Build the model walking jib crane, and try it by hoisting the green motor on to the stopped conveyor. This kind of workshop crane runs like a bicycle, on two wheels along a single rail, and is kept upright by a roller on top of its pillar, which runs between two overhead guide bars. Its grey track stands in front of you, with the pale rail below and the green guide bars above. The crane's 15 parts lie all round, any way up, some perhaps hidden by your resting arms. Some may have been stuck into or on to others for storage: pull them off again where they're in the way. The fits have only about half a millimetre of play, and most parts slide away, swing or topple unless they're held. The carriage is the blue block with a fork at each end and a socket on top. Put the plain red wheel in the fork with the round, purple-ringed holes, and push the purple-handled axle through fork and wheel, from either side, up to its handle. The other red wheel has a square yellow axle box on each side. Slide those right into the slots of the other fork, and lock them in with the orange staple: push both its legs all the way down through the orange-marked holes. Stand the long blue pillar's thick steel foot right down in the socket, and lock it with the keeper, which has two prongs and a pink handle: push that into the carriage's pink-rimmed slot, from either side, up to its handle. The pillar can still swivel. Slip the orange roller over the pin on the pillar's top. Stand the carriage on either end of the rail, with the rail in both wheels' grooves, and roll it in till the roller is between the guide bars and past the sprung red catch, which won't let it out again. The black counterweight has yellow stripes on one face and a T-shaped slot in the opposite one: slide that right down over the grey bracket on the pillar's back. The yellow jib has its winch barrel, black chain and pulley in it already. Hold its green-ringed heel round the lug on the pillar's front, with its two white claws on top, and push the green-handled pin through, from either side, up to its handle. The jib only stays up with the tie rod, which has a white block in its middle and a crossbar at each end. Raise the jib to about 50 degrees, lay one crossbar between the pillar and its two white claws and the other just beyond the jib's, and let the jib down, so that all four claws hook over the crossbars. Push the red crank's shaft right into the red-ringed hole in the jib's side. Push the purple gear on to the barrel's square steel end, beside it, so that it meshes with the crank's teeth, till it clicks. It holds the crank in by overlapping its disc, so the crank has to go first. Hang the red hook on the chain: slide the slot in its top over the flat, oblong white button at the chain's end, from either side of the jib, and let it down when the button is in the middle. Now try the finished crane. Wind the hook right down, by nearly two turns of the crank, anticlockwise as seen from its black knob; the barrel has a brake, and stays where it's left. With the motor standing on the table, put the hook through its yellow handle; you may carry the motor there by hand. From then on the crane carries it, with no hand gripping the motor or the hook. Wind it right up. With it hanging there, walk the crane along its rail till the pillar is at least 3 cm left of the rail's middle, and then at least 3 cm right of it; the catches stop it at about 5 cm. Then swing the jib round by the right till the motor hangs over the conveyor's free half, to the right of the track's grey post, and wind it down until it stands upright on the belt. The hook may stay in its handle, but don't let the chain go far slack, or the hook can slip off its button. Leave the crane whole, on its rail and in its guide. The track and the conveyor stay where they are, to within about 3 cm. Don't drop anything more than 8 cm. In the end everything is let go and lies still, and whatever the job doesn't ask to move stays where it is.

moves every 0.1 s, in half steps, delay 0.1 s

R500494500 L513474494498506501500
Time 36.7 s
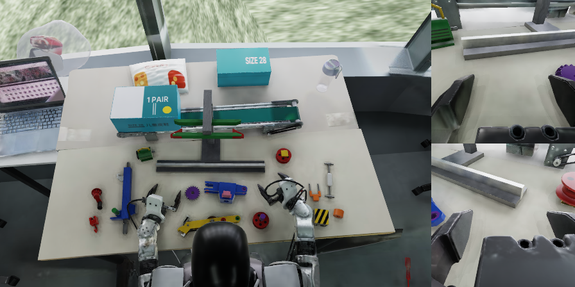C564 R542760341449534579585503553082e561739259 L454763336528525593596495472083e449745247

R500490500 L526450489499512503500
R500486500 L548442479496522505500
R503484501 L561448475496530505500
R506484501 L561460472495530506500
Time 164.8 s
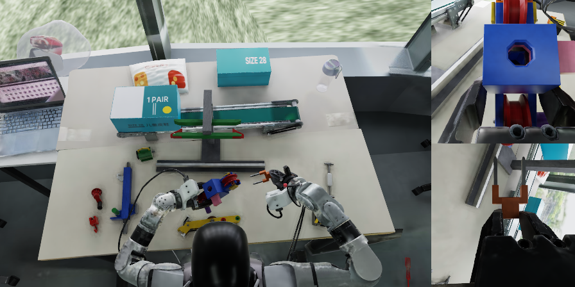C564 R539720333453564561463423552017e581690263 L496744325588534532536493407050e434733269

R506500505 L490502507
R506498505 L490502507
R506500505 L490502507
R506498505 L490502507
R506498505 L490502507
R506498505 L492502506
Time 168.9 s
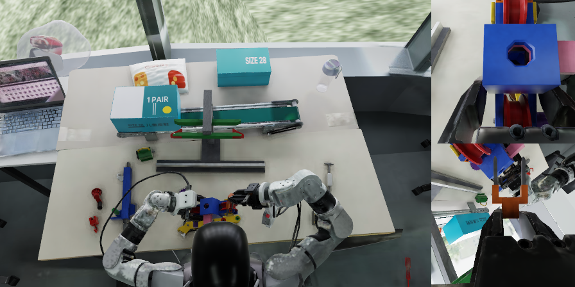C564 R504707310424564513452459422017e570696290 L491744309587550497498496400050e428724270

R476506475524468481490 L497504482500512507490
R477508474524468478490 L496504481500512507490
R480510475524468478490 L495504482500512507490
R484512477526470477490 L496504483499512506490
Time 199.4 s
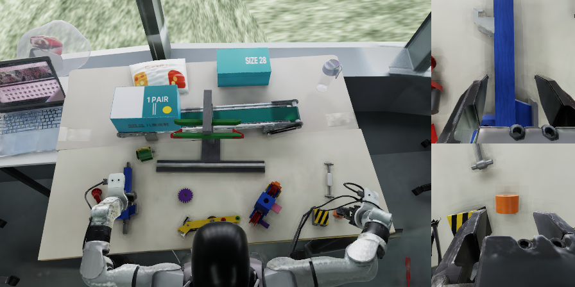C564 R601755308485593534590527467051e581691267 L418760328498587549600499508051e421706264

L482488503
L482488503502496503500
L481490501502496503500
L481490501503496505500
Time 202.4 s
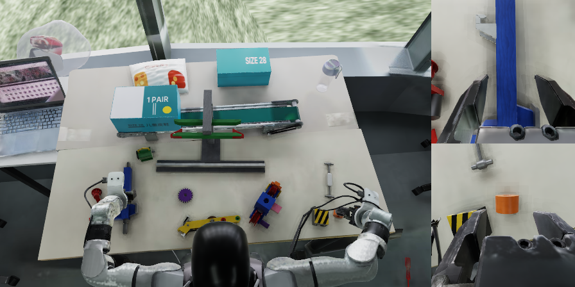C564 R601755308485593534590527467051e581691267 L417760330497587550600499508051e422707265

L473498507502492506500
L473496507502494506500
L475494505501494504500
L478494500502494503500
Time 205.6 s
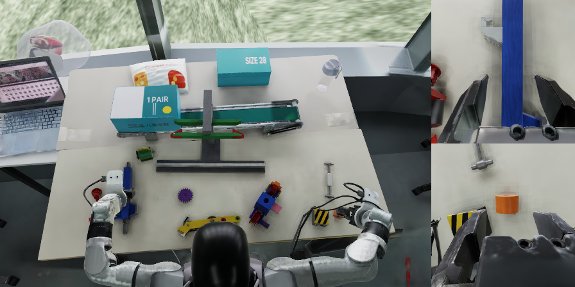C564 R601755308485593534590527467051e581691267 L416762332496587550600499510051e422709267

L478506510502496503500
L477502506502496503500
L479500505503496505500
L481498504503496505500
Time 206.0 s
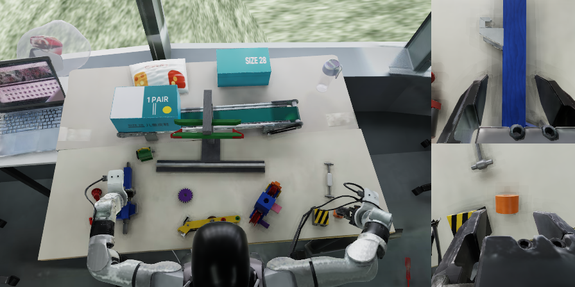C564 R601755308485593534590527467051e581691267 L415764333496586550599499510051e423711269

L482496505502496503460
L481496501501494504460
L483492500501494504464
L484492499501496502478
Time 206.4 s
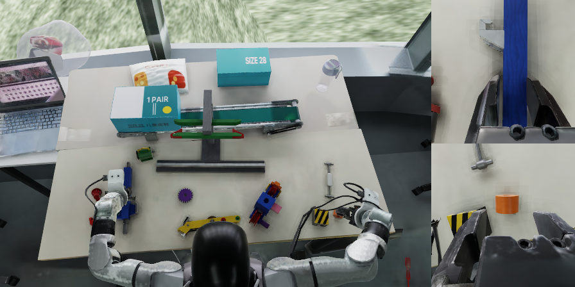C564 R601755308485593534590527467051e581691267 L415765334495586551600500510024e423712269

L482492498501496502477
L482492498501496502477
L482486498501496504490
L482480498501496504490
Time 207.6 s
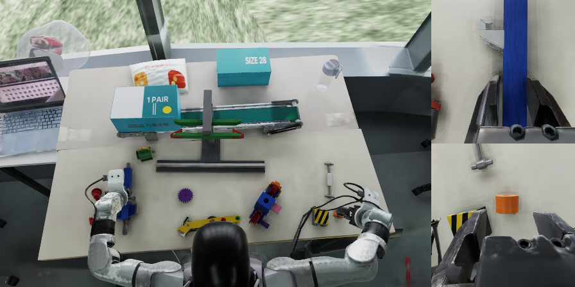C564 R601755308485593534590527467051e581691267 L415764333495587549600500510024e423711269

L481484504504496502490
L481484504504496502490
L480484502503494505490
L480484502503494505490
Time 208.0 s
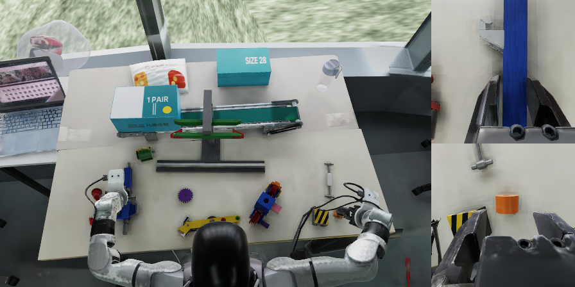C564 R601755308485593534590527467051e581691267 L415764333496587549600499510024e423711269

L480484502503496505490
L482484503504496502490
L481484504505496504490
L481484504505494504490
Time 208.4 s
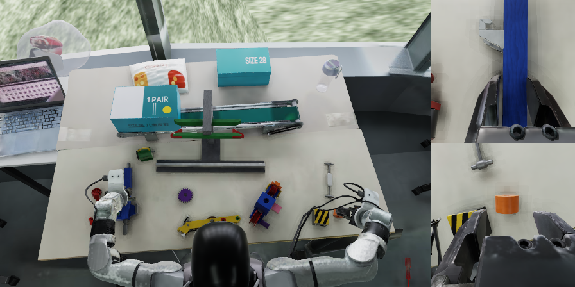C564 R601755308485593534590527467051e581691267 L415764333495587549600500510024e423711269

L480484502505494504490
L481484504504496502490
L481484504504496502490
L480484502503496505490
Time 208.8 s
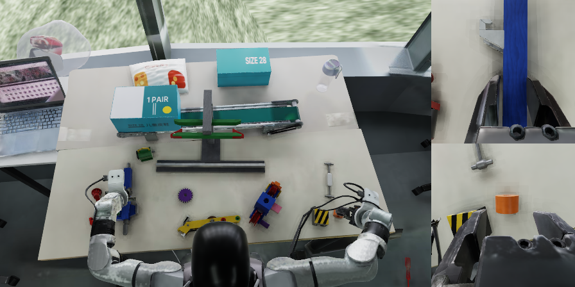C564 R601755308485593534590527467051e581691267 L415764333496587550599499510024e423711269

L480484502503494505490
L480484502503496505490
L480484502503496505490
L481484504503496505490
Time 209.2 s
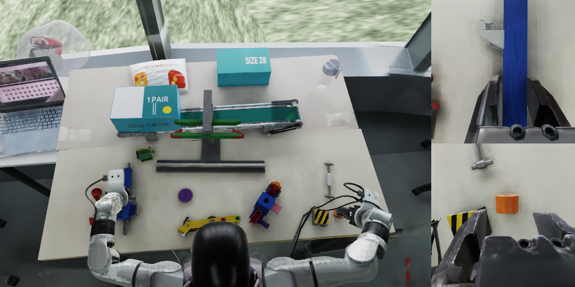C564 R601755308485593534590527467051e581691267 L416764333496587549600499510024e423711269

L480484502503496505490
R496514501 L480484502503496505490
R491526504 L478484503503496505490
R489524505 L480484502503496505490
R490522510 L480484502503494505490
R493522507 L478484503505494504490
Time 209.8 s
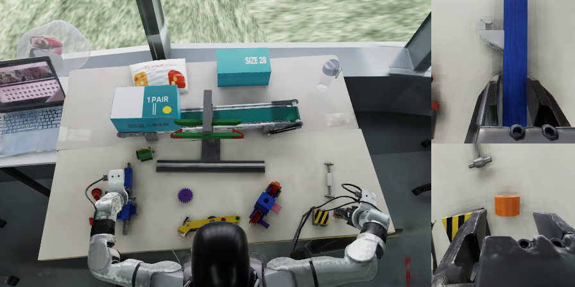C564 R600758308485593534591526467051e581692268 L416764333496587549600499510024e423711269

R496524508 L480484502505494504490
R497518507 L481484504505496504490
R498514504 L481484504503496505490
R498508504 L481484504503496505490
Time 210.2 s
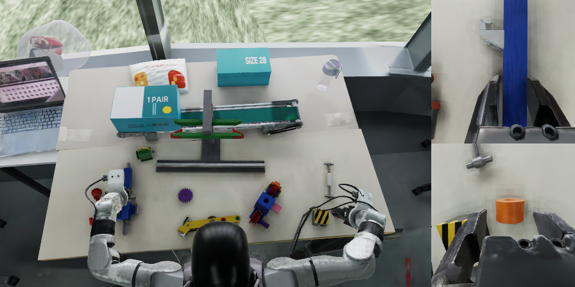C564 R599761309485593534590527467051e581695269 L415764333495587549599500510024e423711269

R499510503 L481484504503496505490
R499508503498500501460e502516499 L481484504504496502490
R498504501498498501460e502514499 L481484504504496502490
R498498504501498502463 L480484502503494505490
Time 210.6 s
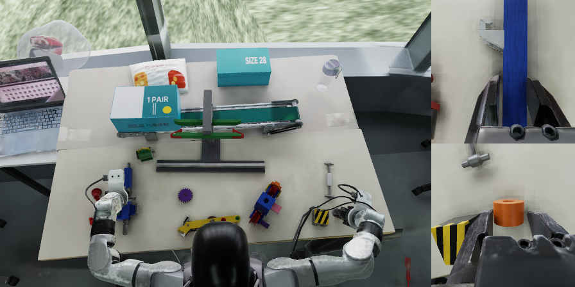C564 R599763309485593533590527466034e581696269 L416764333496587549600499510024e423711269

R496496508503498501469 L480484502503494505490
R496500505503500501469 L481484504503496505490
R497500502500500500469 L481484504505496504490
R496494505 L481484504505496504490
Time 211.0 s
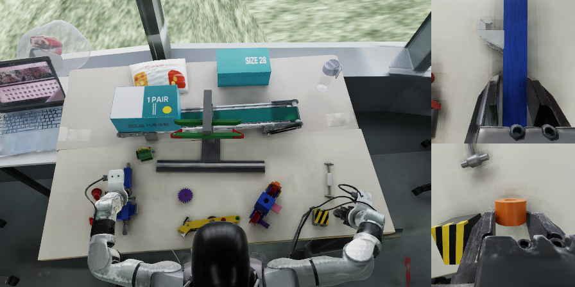C564 R599763309485593533590526466031e581697268 L415764333495587549599500510024e423711269

R496486505 L481484504505496504490
R498488504 L481484504505496504490
R498492504 L481484504505496504490
R495496506 L481484504503494505490
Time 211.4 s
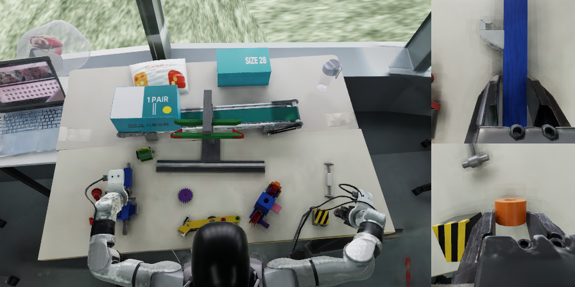C564 R600762309485594532590526466031e581696268 L415764333495587549600500510024e423711269

R496496505 L481484504503496505490
R496496505 L482484503502496503490
R496496505 L482484503504496502490
R496496505 L481484504505496504490
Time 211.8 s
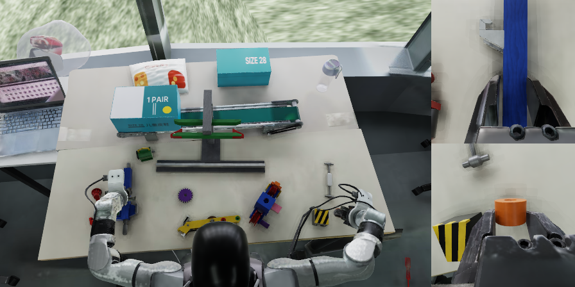C564 R599762309485594532590526466031e581696268 L415764333495587549600500510024e423711269

R496496505 L481484504505494504490
R496496505 L481484504505494504490
R496496505 L481484504505496504490
R496496505 L482484503504496502490
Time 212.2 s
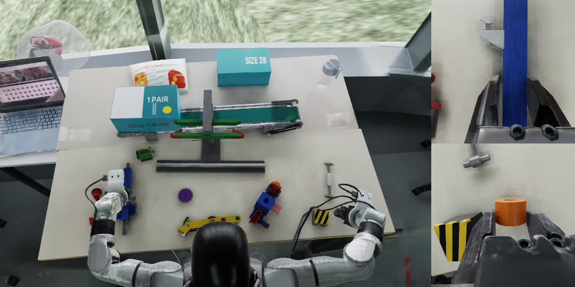C564 R599762309485593532590526466031e581696268 L415764333495587549599500510024e423711269

R498496504 L481484504505496504490
R498498504 L481484504503496505490
R498498504 L480484502503496505490
R498498504 L481484504503496505490
R498498504 L481484504505496504490
R498498504 L481484504505494504490
R498498504 L481484504505494504490
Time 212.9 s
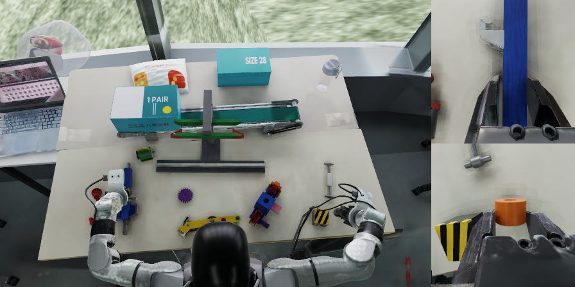C564 R599762309485593533590526466031e581696268 L415764333495587549600500510024e423711269

L481484504503496505490
L482484503504496502490
L482484503502496503490
L482484503504496502490
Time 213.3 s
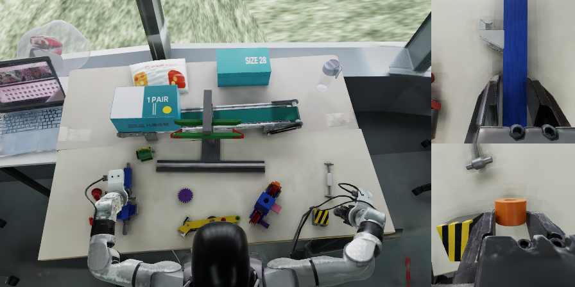C564 R599761309485593533590527466031e581696268 L415764333495587549599500510024e423711269

L480484502503496505490
L481484504505494504490
L478484503503494505490
L479484505505496504490
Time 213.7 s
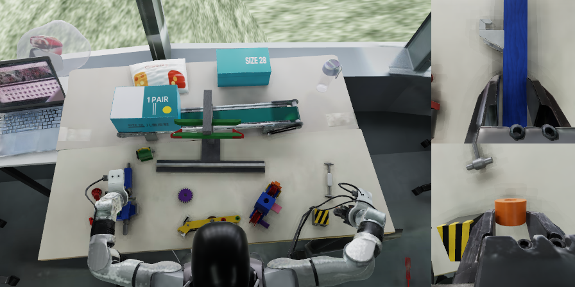C564 R599761309485593533590527466031e581696268 L415764333495587549600500510024e423711269

L481484504505496504490
L481484504505496504490
L480484502503494505490
L480484502503496505490
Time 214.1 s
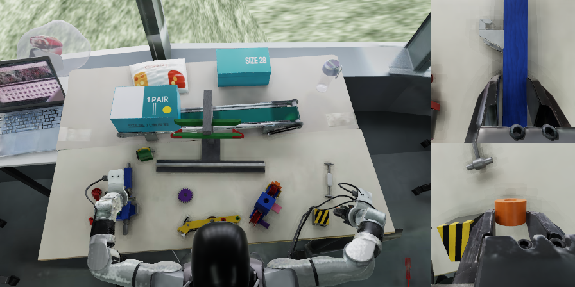C564 R599761310485593533590527466031e581696268 L415764333496587549600499510024e423711269

L480484502503496505490
R500490500 L481474504503496505490
R500480500 L481464504503496505490
R499468498 L481450504505496504490
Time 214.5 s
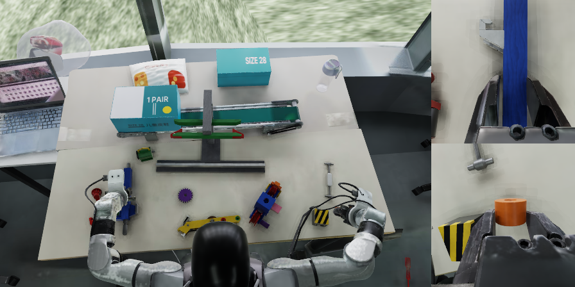C564 R599761310485593533590527466031e581695268 L415764333495587549600500510024e423711269

R499462498 L482442503505494504490
R497472499 L483454504504494502490
R497488499 L486470505506496501490
L483480504504496502490
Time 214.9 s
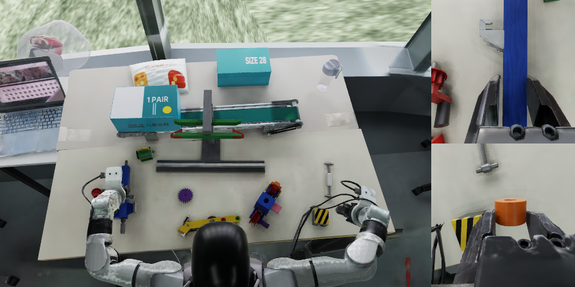C564 R599756310485593533590527466031e581692268 L415758333495587549600500510024e423708269

L481484504505496504490
L481482504505494504490
L480484502505494504490
L481484504505494504490
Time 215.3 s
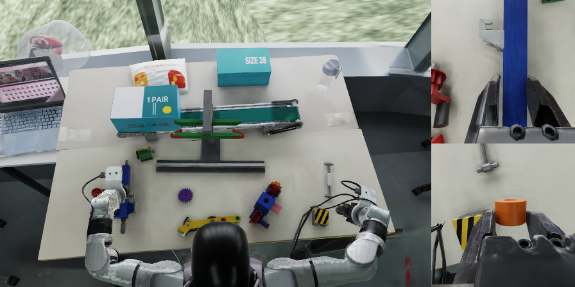C564 R599755310485593533590527466031e581692268 L415758333495587549600500510024e423708269

L483482504505496504490
L482480505505496504490
L483480504507496503490
L481482504505496504490
L481482504505494504490
L482480505505494504490
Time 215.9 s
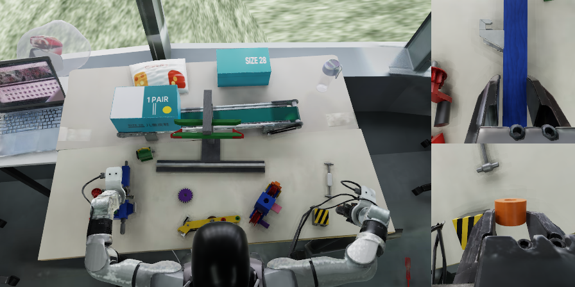C564 R599755309485593533590527466031e581692268 L415758333495587549600500510024e423708269

L481482504505494504490
L483482504506496501490
L485482506506496501490
L482482505505496504490
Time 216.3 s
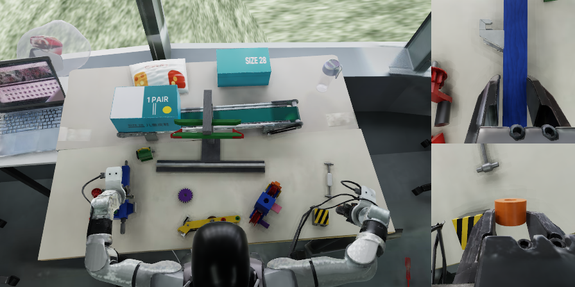C564 R599755309485593533590527466031e581692268 L415758333495587549600500510024e423708269

L479482505505494504490
L481482504505494504490
L481484504505494504490
L481482504505496504490
L481482504505496504490
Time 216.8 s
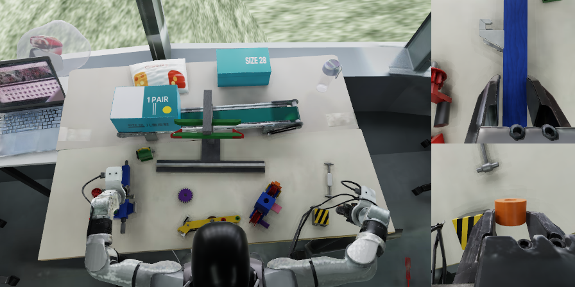C564 R599755309485593533590527466031e581692268 L415758333495587549600500510024e423708269

L481482504505496504490
L481482504505494504490
L481482504505494504490
R493472507504494495490 L483474504505496504490
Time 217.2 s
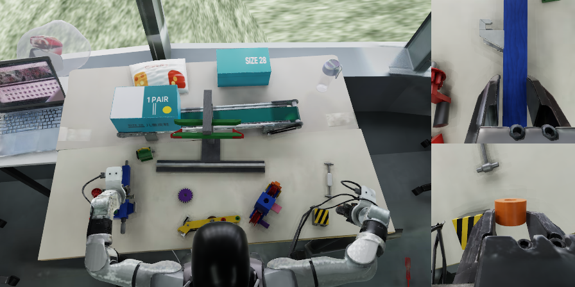C564 R599755309485593533590527466031e581691267 L415758333495587549600500510024e423708269

R486446515508488490490 L488466504507498503490
R472440527513480484490 L499462503509502499490
R461452535517472479490 L511460505512504496490
R455460541520468476490 L518464505511508495490
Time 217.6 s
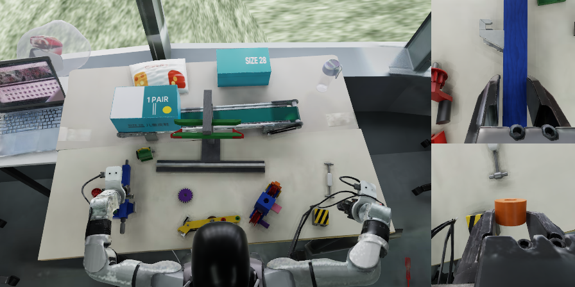C564 R597747312490592537595521475031e580686265 L416756333497587550600499508024e422707268

R454462542520468476490 L523462508514510495490
R454464542520468476490 L523464508515510494490
R455462544521470474490 L527466508514510493490
R456462545522468472490 L528464512516512491490
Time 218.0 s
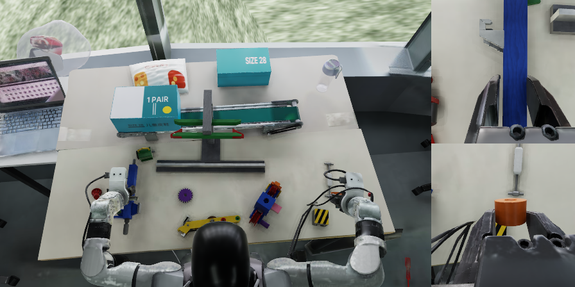C564 R590740318496589546600507495031e578679262 L423754332505585553600494500024e422706266

R459462543522468472490 L528462512517512493490
R462462541521468471490 L526466509515510494490
R462462541523468470490 L527464511515510494490
R462462541523468470490 L528464512517512493490
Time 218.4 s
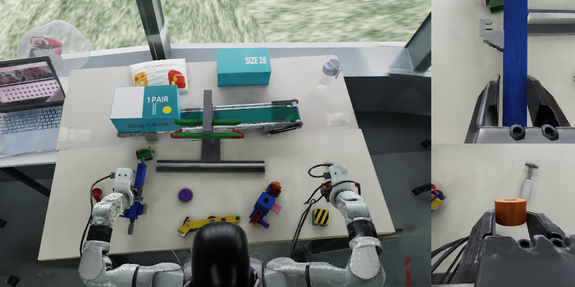C564 R583734325500583555599491513031e576676260 L430752332515582556599488491024e421705264

R463462538524468471490 L527466511515512494490
R463462538524468471490 L527466511515512494490
R462462536523468470490e506512498 L527464511515510494490
R462462536524468468490e508514502 L527466511515510494490
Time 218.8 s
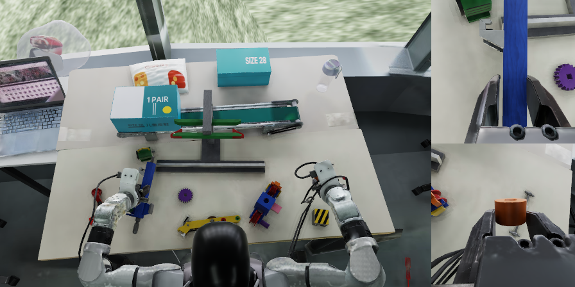C564 R576726332501574568590470531031e576676260 L438749332525577559597483481024e421704262

R464472529520468469490 L528466509517512493490
R470484523517470469490 L530466511516512491490
R462472529521468471490 L530468511514512493490e501508497
R458464531526466470490 L528466512515512494490
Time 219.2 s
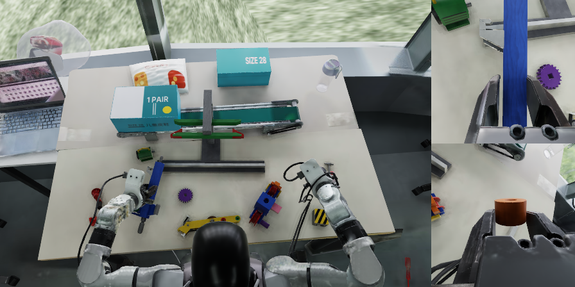C564 R571723335501567574579454541031e577677260 L444747332534573560594479473024e421704261

R458464531526468470490 L528468509515512494490
R470472523518478480490 L511474509512506496490
R473474521517480483490 L512476511512506496490
R475474520516480481490 L512476511510504498490
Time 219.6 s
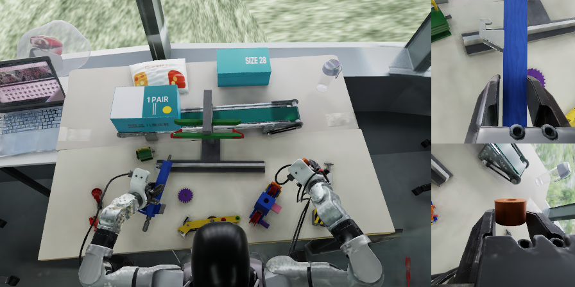C564 R566719339498559581564439547031e578678261 L450745332542568560590476464024e421706261

R470476521516478481490 L514476510512506496490
R479480515514484488490 L507478510510502498490
R482482513512488489490 L504480509509502499490
R482482513512486489490 L502480510509502499490
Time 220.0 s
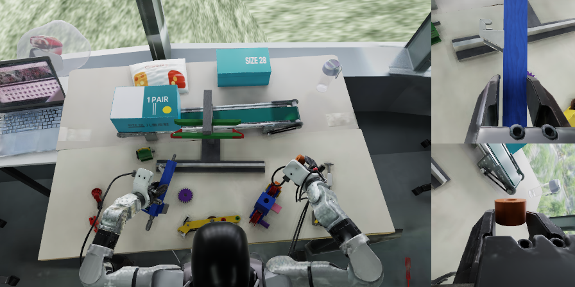C564 R562717341494554584554431548031e578679262 L453744332546565560588475460024e421707262

R482484513511486488490 L504480509509502499490
R480482514512486489490 L506482508508502497490
R479482512512486489490 L507482510508504497490
R482484513510488490490 L504482509508502497490
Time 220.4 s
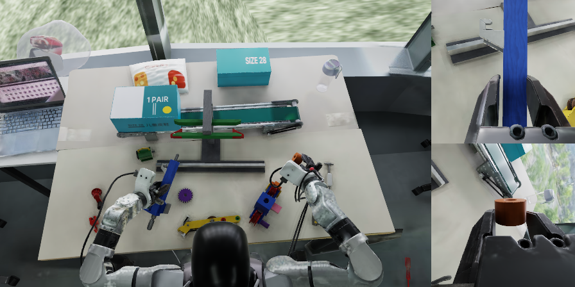C564 R561716342492552585547427549031e578680262 L455743332549564560587474458024e421708262

R487486509508492494490 L497484509507500500490
R490488507506496498490 L491486508506498501490
R493488505506496498490 L491486508506498501490
R495488506506498498490 L491486508506498501490
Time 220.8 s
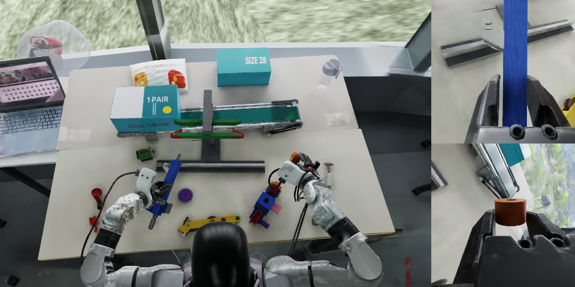C564 R559715343491550586544425549031e578680263 L457743332550563559586473456024e421708262

R495490506506498498490 L490486510507496503490
R496492505 L490486510506496501490
R495488506506498498490 L490486510506496501490
R495490506504498499490 L491484511506498501490
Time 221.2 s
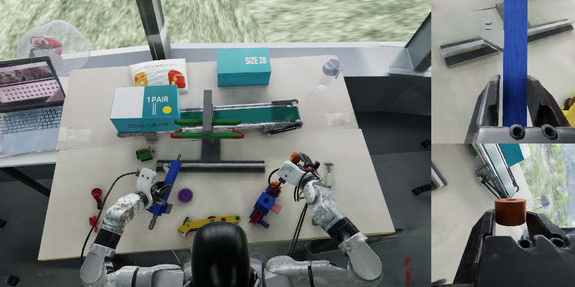C564 R559715343491550586544424549031e578680263 L457743332550563559586473456024e421708262

R495490506 L491484511506498501490
R495490506504496499490 L490486510506496501490
R495490506504496499490 L487490509506496501490
R495488506507496500490 L487488509506496501490
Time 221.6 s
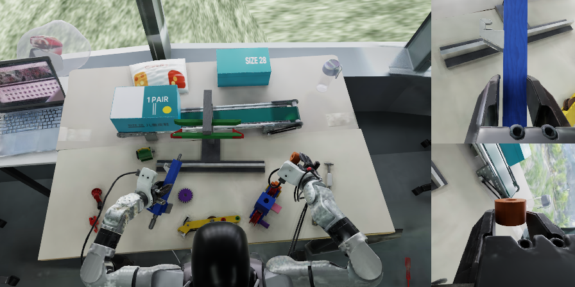C564 R559715343490550586543424549031e578680263 L457743332550563559586473456024e421708262

R497490507 L491482511507496500490
R499492506 L490484510506496501490
R499496506 L490484510506496501490
R498496504 L492484510506498501490
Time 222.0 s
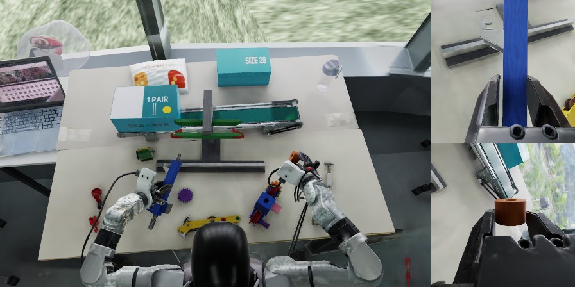C564 R559714343490549586543424549031e578680263 L457743332550563560586473456024e421708262

R501496504 L490484510506498501490
R498496504 L490484510506498501490
R498496504 L490488510506496501490
R498496504 L487488509506496501490
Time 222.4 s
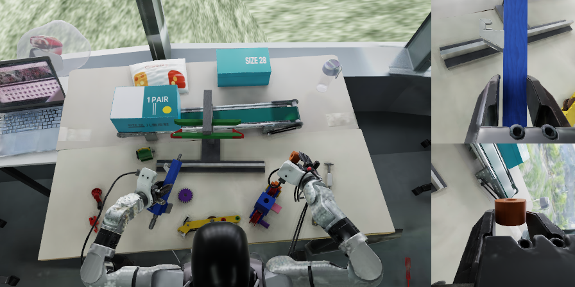C564 R559714343490549586543424548031e578680263 L457742332551562560585473455024e421708262

R498494504 L487488509506496501490
R498494504 L490486510506496501490
R498494504 L489484512507496503490
R498494504 L488484511507496503490
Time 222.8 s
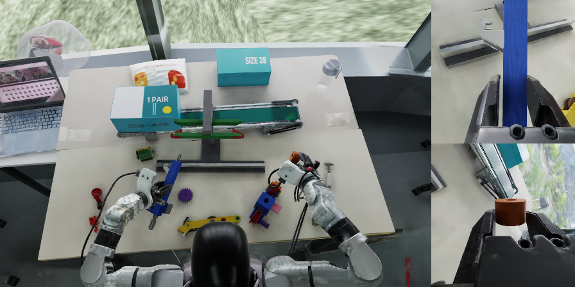C564 R559714343490549586543424548031e578680263 L457743332550562560586473456024e421708262

R498496504 L490484510506498501490
R498496504 L490484510506498501490
R485488510509490489490 L504480509509502499490
R471480515515478480490 L517478510511506495490
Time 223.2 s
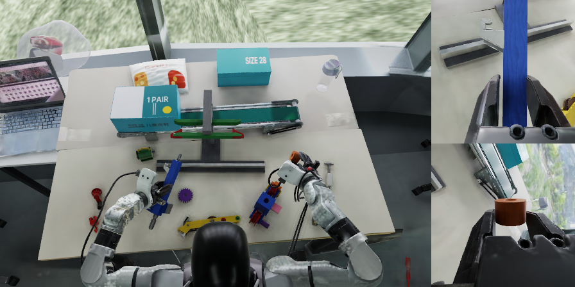C564 R559714344490548587542423548031e578680263 L457743332551562560585473455024e421708262

R461474517521470474490 L528474509513510494490
R456470518524468471490 L530474508514512493490
R454470517524468471490 L531476506514512493490
R455470516524468471490 L531476506513512491490
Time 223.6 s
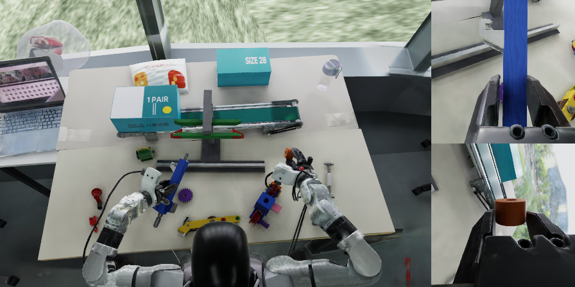C564 R552711347481541589520413544031e579683265 L464741332559556558580471447024e422711263

R457470515524468471490 L532474507514512493490
R459472514524468471490 L530474508514512493490
R460474513523468470490 L531476506513512494490
R459478511521468471490 L531476506512512492490
